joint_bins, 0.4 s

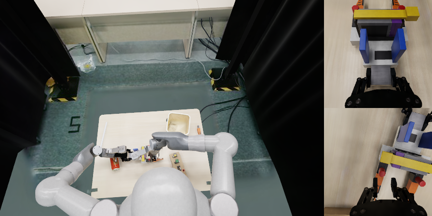R joints 80 14 -102 -94 38 53 42, 315 73 98, -8 25 -97, 96 27 -1, 26. L joints -72 61 120 -78 -49 -24 -47, 351 212 27, 1 -77 -63, -100 -1 1, 36. Camera 48 -8 1299, 46 -1 -89, -6 -100 -2

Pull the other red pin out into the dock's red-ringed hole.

131 125 119 129 140 123 116 96 128 128 128 128 128 128 128 0
